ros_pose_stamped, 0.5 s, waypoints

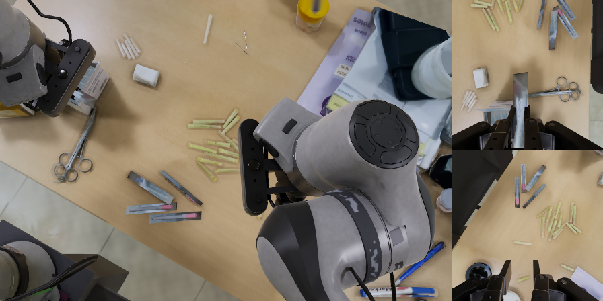R 381 -50 287, -8 19 -98, 84 54 4, 30. L 358 346 217, 4 -14 -99, -100 0 -4, 12. Camera 240 -39 1095, 18 10 -98, 48 -87 0
right_pose: {position: {x: 0.3809, y: -0.0504, z: 0.2866}, orientation: {x: -0.476, y: -0.873, z: -0.064, w: 0.080}}
right_gripper: {position: 0.0301}
left_pose: {position: {x: 0.3580, y: 0.3456, z: 0.2173}, orientation: {x: 0.704, y: -0.706, z: 0.062, w: 0.036}}
left_gripper: {position: 0.0125}

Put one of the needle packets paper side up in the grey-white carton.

right_pose: {position: {x: 0.3843, y: -0.0679, z: 0.2913}, orientation: {x: -0.474, y: -0.881, z: 0.000, w: 0.000}}
right_gripper: {position: 0.0305}
left_pose: {position: {x: 0.3583, y: 0.4187, z: 0.1704}, orientation: {x: 0.710, y: -0.704, z: 0.015, w: 0.013}}
left_gripper: {position: 0.0000}
